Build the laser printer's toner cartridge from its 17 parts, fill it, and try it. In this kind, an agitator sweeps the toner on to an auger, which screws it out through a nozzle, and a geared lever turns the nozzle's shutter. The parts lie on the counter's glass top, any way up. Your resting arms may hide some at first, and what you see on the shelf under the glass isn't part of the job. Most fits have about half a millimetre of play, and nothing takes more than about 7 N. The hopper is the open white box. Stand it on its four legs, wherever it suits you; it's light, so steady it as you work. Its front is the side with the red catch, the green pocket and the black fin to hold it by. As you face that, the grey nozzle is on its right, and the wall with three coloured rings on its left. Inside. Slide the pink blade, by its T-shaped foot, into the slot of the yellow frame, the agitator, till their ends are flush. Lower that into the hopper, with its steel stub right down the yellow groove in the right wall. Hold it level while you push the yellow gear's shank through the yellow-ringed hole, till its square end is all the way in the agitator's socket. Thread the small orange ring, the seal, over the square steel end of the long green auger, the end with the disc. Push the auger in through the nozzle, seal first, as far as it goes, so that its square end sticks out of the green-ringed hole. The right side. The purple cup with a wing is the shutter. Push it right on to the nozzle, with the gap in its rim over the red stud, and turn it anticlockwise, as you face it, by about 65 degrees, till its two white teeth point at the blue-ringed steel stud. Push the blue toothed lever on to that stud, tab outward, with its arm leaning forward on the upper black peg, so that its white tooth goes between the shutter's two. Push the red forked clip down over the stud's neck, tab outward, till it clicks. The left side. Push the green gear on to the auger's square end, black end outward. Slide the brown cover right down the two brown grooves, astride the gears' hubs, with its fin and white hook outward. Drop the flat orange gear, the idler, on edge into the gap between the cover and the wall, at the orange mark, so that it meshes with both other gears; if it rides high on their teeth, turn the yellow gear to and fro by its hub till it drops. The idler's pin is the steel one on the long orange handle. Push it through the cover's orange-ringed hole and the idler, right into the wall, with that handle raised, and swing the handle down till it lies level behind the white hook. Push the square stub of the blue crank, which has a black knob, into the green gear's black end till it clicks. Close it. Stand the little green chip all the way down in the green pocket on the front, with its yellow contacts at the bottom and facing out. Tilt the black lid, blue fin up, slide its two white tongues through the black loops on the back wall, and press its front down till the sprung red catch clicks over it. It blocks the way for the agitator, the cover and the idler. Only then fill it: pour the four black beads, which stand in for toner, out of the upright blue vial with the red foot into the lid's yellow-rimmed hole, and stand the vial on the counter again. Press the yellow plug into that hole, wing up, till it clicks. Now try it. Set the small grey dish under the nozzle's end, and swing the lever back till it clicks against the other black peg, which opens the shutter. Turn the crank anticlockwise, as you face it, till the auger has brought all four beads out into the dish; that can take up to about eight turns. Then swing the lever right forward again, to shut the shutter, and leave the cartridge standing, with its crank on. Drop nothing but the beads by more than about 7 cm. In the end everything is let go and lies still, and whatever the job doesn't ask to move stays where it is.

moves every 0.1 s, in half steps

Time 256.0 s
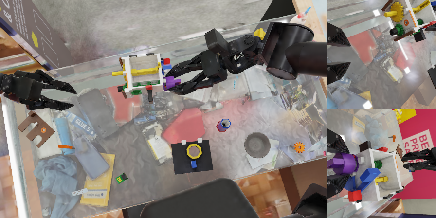C578 R502727318416548476486523596039e606639296 L433725306556583500475517405029e392660223

L451494489510514534500
L453492489510514532500
L451494491510514532500
L451496491512516535500
L451496489512516535500
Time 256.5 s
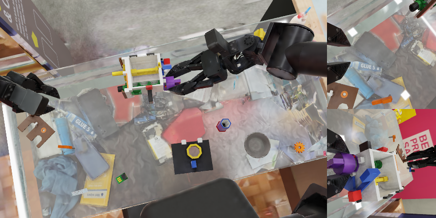C578 R502727318416548476486523596039e606639296 L420725304527596503457515411029e390655219

L454494487510516532500
L452494487510514532500
L453496489510514532500
L473496493506508520500
L479498494505508517500
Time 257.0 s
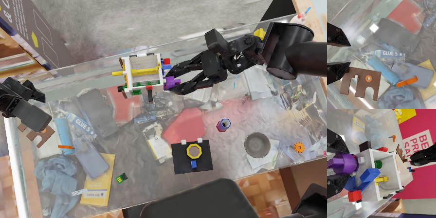C578 R502727318416548476486523596039e606639296 L409724301503600509444509418029e388652214

L469498492506510522500
L471498490506510520500
L485498495504504511500
L489498496502504509500
L484500497504506511500
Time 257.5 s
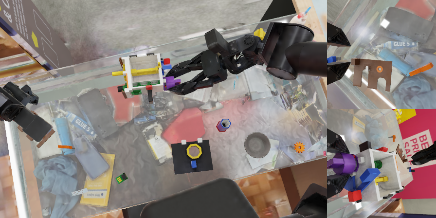C578 R502727318416548476486523596039e606639296 L404724300489599513438504422029e388651212

L485500495504504511500
L489500496502504509500
L489500496502504509500
L487500495502504509500
L491500496503504507500
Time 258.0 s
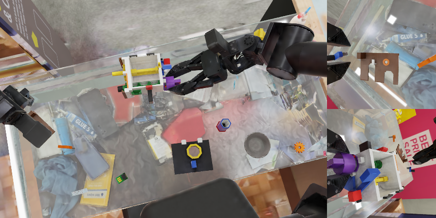C578 R502727318416548476486523596039e606639296 L400724299481597516435500424029e387650210

L496500497
hold
hold
hold
L507518493
L512532490
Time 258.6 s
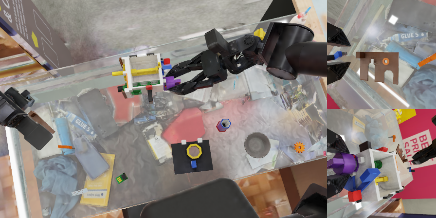C578 R502727318416548476486523596039e606639296 L400726299481597517434500425029e387651209

L513534486
L505528493
L498522500
L495520503
L498512502
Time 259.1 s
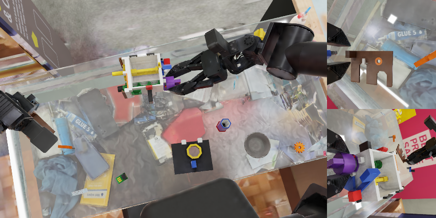C578 R502727318416548476486523596039e606639296 L401732298481597517434500425029e387652209

L500510502
L499512504
L498514502
L498514502
L498512502
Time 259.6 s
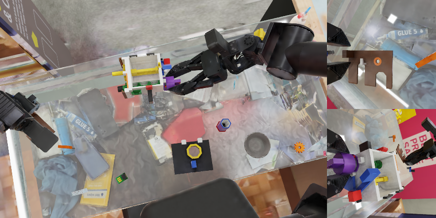C578 R502727318416548476486523596039e606639296 L400734298481597517434500425029e387653209

L500508502
hold
hold
hold
L502500500500500500471
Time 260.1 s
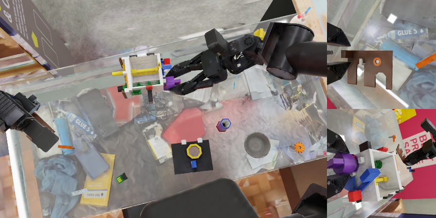C578 R502727318416548476486523596039e606639296 L400735298481597517434500425024e387653209

L502500500500500500471
L500500500500500500480
L500500500500500500487
L500500500500500500487
L500500500500500500487
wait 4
L502470502
L504440503500502498490
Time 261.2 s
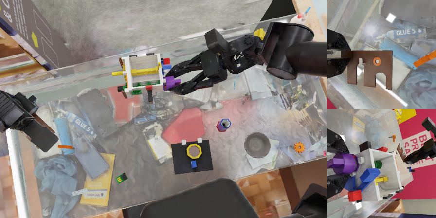C578 R502727318416548476486523596039e606639296 L401732298482597516434500425013e387652209

L523434519509506485490
L539448530517510475490
L545462531518512471490
L543468529518510471490
L543470531518510469490
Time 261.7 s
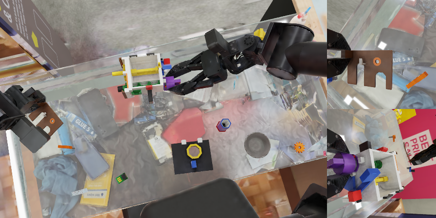C578 R502727318416548476486523596039e606639296 L413721305508595530430527434013e387650207

L543472529516510468490
L543474529516510470490
L548474527518512471490
L550474528516512468490
L548476527516510468490
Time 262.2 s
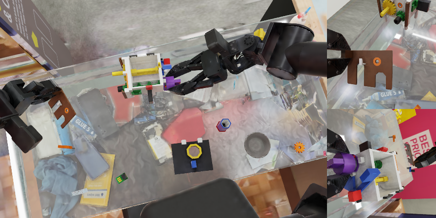C578 R502727318416548476486523596039e606639296 L427714312538582542435556448013e387651208

L547476529516510470490
L548476527516512470490
L551476530516512468490
L549478530516512468490e510532530
L550476528516512470490e514536535
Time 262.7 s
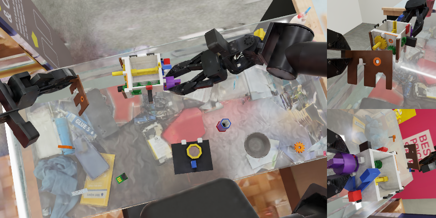C578 R502727318416548476486523596039e606639296 L440707319564561547450579466013e389656215

L552478528516512468490
L554478529516512468490
L551478530516512468490
L553476530516512468490
L553474530516512468490
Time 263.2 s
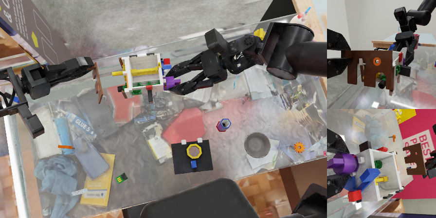C578 R502727318416548476486523596039e606639296 L453701326583532545472595484013e394664226

L533484519510506481490
L527486517507506483490
L529480518510508480490
L535482521510506481490
L520488514506504489490
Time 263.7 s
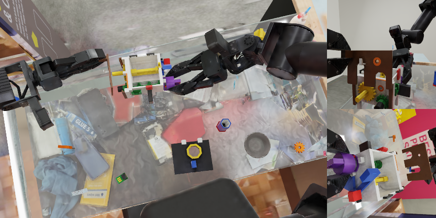C578 R502727318416548476486523596039e606639296 L461697330590515542487599493013e400668235

L517492509506504491490
L516486513506502489490
L518486512506504489490
L513492509503504493490
L512488510503502493490
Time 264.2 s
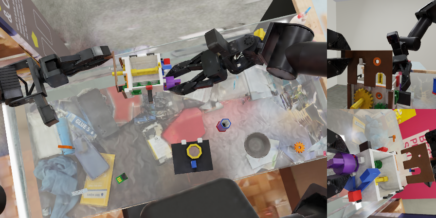C578 R502727318416548476486523596039e606639296 L464696331592506539495600497013e404670240

L510488510505502493490
L511490508505502493490
L511488508503502493490
L507492505e500490508
L503496505e495488503
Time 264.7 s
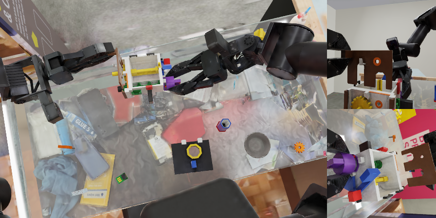C578 R502727318416548476486523596039e606639296 L467694333593500538501600500013e406670243

L498498500
L498496502
L498496502
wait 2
L500496502
L500496502
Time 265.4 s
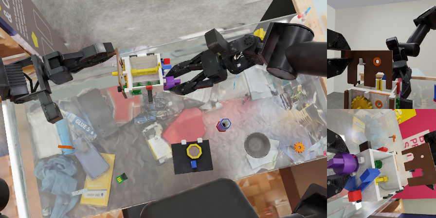C578 R502727318416548476486523596039e606639296 L467694333593500538500600500013e406669243

hold
hold
L498508502
L500516502502498500490
L502516502
L503514496
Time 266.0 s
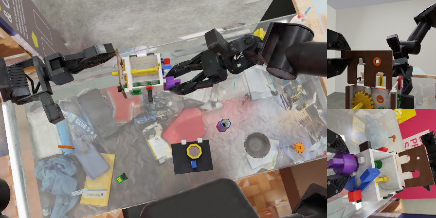C578 R502727318416548476486523596039e606639296 L466696333592500539500600501013e406670243

L500512498
L502508500
L502504500
hold
hold
L500502500
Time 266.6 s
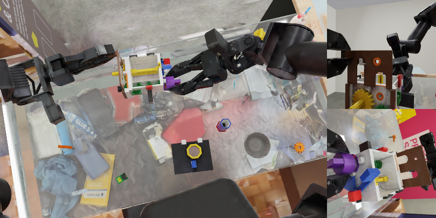C578 R502727318416548476486523596039e606639296 L467698333592500539500600501014e406670243

Le496490499
L500504500e496490501
hold
hold
L500500502
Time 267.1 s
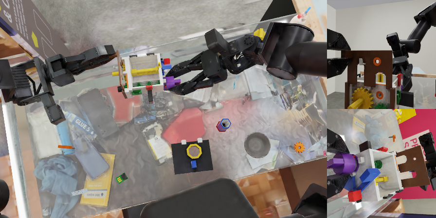C578 R502727318416548476486523596039e606639296 L467698333592500539500600501014e406669243

L500500500
hold
L500504500
L500508500
L500506500
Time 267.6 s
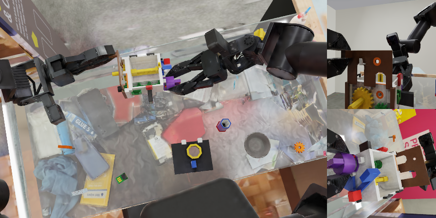C578 R502727318416548476486523596039e606639296 L467698333592499538500600501014e406669243

L500506500
hold
hold
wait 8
L500510502
L500520502
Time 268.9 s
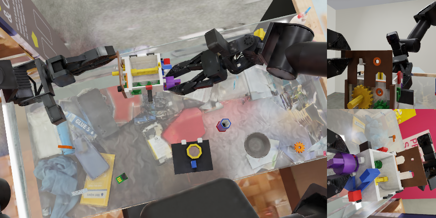C578 R502727318416548476486523596039e606639296 L467700333592499538500600501014e406670243

L500526500
L500526500
L500526500
L500526500
L500526500
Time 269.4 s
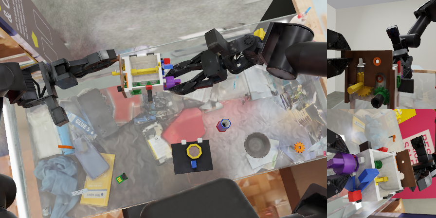C578 R502727318416548476486523596039e606639296 L467707333592499538500600501013e409672245

L500528500
L500516500
L500514500
L500514500
L500518500
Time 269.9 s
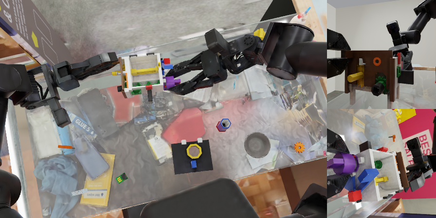C578 R502727318416548476486523596039e606639296 L467711333592500538500600501013e411673247

L500510500
L500508500
L500510500
L500514500
L500514500
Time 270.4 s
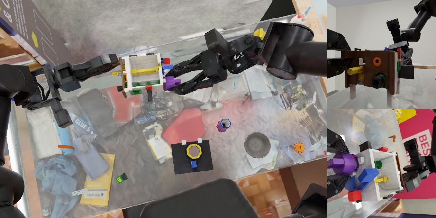C578 R502727318416548476486523596039e606639296 L467714333592500538500600501013e412673247

L500506500
hold
hold
hold
L500502500500500500514
L500502500500500500509
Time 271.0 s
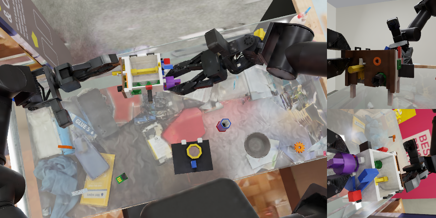C578 R502727318416548476486523596039e606639296 L467715333592500539500600501017e412674248

L500500498500502500507
hold
L504496501
L502496500
L502496498
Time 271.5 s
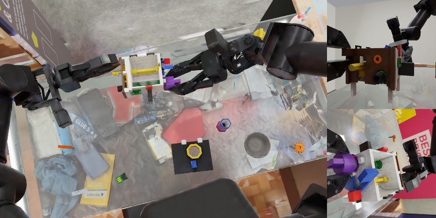C578 R502727318416548476486523596039e606639296 L466715333592500538500600501021e413674249

L502494498
L502494498
L502496498
L502496500
L502496500
L502496498
L502494498
L502494498
L502496498
L502496498
L502496498
L502496498
L502496500
R500500500500500500514 L502496500
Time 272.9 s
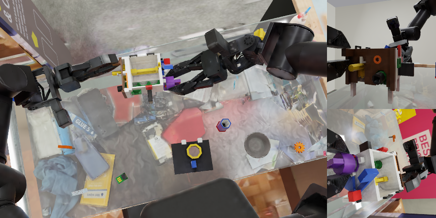C578 R502727318416548476486523596039e606639296 L466715333592500538500600501021e413673249

R500500500500500500510 L502496498
R500500500500500500508 L502496498
L502496498
L502496500
L502496500
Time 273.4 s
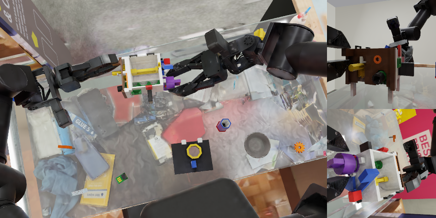C578 R502727318416549476486523596047e606639296 L466715333592500538500600501021e413673249

L502496498
L502494498
L502494498
L502496498
L500496498
hold
L502496500
L502496500
L502496498
L502496498
L502496498
L502496498
L502496498
L502496498
R523486506 L498496498
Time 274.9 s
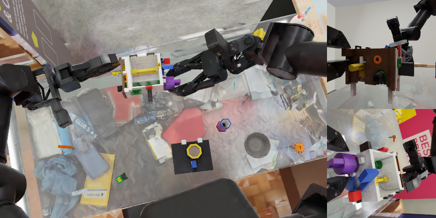C578 R503727318416548476486523596047e607638295 L466715333592500538500600501021e413673249

R548472513 L495496495
R566478506503498494500 L491496496
R569488491508494491500 L493496497
R560490485507492493500 L494498497
R559494481508492491500 L494498497
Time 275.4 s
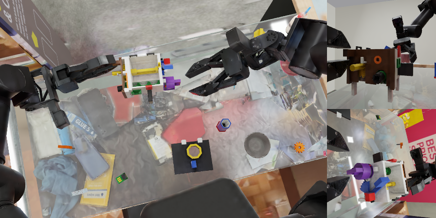C578 R518723317420554474482520596047e616633289 L465715332592500538500600501021e412673248

R564500475510490488500 L494498497
R566500472510490488500 L493496497
R542498484507494493500 L494496497
R540498483507494493500 L496498499
R556502474509490487500 L496498497
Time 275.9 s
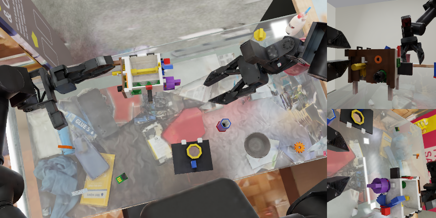C578 R532725310428564472475514596047e625630281 L463715332592500538500600501021e412673248

R566502472509488487500 L494496497
R540496483507494493500e533508464 L496496497
R540498483507494493500e537514456 L496496499
R554498474510490492500 L496498497
R562498473510490490500 L494498497
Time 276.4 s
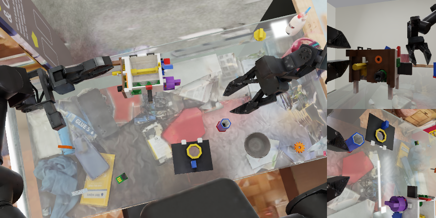C578 R547726303438573470467510594047e634632269 L462715331593500538500600501021e412673248

R533496486507494495500 L496498497
R531494488509494496500 L496498497
R549500477510490490500 L494496497
R527494485507494497500 L496496499
R543492488510492492500 L496496499
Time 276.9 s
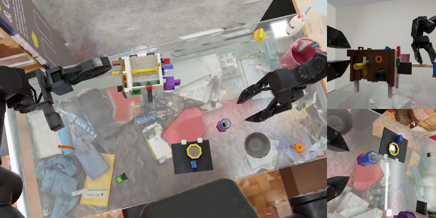C578 R557726299444578472462506592047e640633259 L461715331592500538500600501021e411672248

R537500489508494491500
R548504481506492489500 L498498498
R559506470508490489500 L496498497
R571506469509488485500 L494498497
R547502478506494489500 L496498497
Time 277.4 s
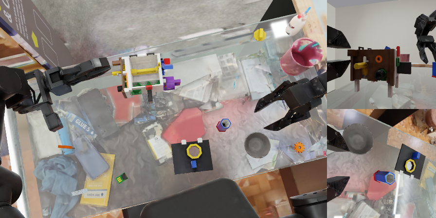C578 R570726293454585474455503589047e636616258 L460715330593500538500600501021e411672248

R545502480506494491500 L494496497
R560504473508488489500 L494496497
R571504469511488486500 L494498497
R545502480506494491500 L496498499
R543500478506494491500 L496498499
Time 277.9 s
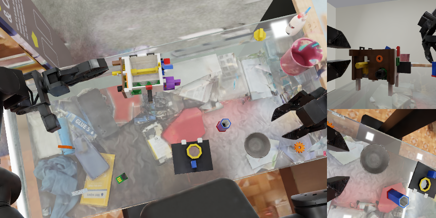C578 R582727288463590477448501585047e633607254 L459715330592500538500600501021e411672247

R558504472509490487500 L496496497
R565502470509490487500e491468472 L496496497
R543500480505494493500e498482477 L496496497
R534500484505496493500 L498496498
R534502484505494493500 L496498497
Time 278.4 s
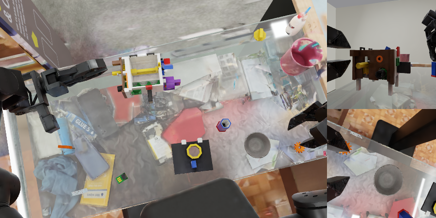C578 R595728282473594481442500581047e631601250 L458715329592500538500600501021e411672247

R532500484503494494500
R527500487503496494500
R522500490503498494500 L500496500
R518500491503498496500 L498496500
R516502493503498496500
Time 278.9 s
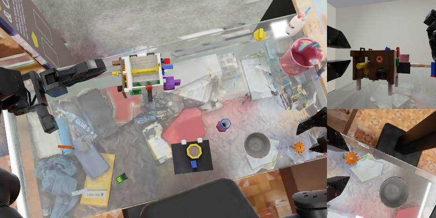C578 R600728280477596482439500579047e630598248 L457715329593500538500600501021e411672247

R514500492
R514500492502498498500
R513500494502496498500 L500500500
R509500496
R505500497
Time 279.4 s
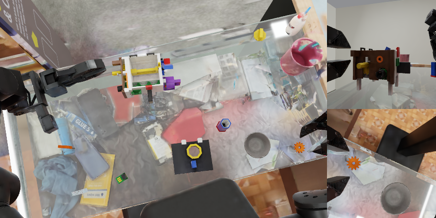C578 R603728278478596483437500578047e630597247 L457715329593500538500600501021e411671248

R504500499
hold
hold
R493512493
R486522487500502498500
R481524482
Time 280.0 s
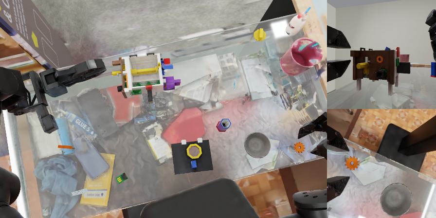C578 R601731277480597484438500579047e630598247 L457715329593500538500600501021e411671248

R485522483
R488520488
R490516490
R492514490
R493514493
